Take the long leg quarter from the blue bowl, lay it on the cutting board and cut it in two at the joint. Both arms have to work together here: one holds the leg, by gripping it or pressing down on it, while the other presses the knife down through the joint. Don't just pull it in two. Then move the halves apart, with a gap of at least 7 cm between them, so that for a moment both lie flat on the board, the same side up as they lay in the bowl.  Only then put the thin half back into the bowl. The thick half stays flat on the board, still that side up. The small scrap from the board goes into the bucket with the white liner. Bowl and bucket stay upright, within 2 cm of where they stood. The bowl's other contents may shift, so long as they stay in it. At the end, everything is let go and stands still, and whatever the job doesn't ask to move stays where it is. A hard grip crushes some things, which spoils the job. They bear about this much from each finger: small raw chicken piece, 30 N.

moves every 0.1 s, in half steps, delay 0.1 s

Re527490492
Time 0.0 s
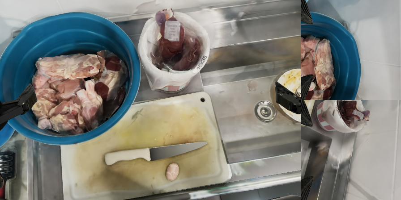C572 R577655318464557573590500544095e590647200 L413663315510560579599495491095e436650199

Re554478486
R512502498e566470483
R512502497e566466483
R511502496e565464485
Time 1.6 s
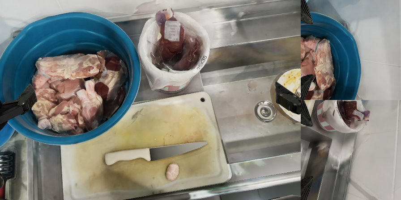C572 R577655317464557573590501544095e613634194 L413663315510560579599495491095e435650199

hold
R482510486493498495466 L516506503496508505500
R464520472485496489466 L532514507493516512500
R439522460480490487470 L548522510490522518500
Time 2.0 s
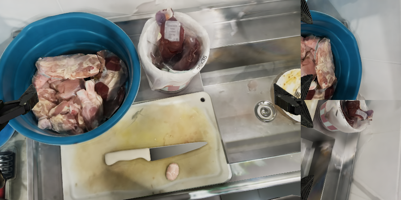C572 R576657315465562571590500544084e613634196 L415664315511562578599498487095e433649199

R431522459476490485484 L556526511487526520500
R425518461476488485500e548484615 L561526511487530520500
R432526455472488479500e580444622 L560526513487530520500
R426536440465488474500e601406635 L558526512486530522500
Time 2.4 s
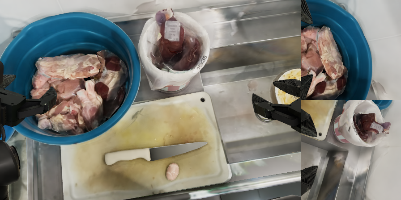C572 R564663308467574559587500548061e617635211 L426669318516570569595509469095e425646202

R421544425460488472500e599384654 L555524513486530522500
R427558407453494469500e572390662 L549522517486528522500
R440570402450500465500e526422655 L545520517487528520500
R446570407457506468500e482474621 L537516520487528520500
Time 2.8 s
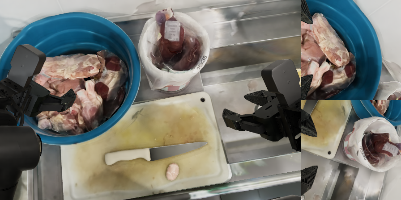C572 R547668297471586542585502553061e627624231 L437674320518579558584518449095e416640211

R437558418467510475500e454510591 L532516522486528522500
R427546427478516486500 L524512526488528523500
R421536435485522495500 L519510528488530523500e488462562
R438532443491524496500 L511508529488528523500e493462560
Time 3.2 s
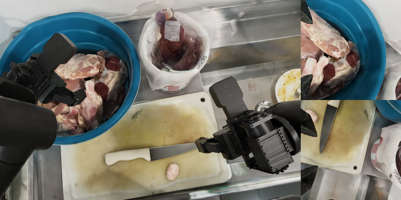C572 R535680281488597523591501540061e621621250 L444678324516587546568524431095e411631223

R450528450495526496500e460460592 L509510530489528521500
R455524452499528497500 L499506532489528521500
R456522457501526498500 L490504533488526523500
R458522456501526498500 L489502535488528523500
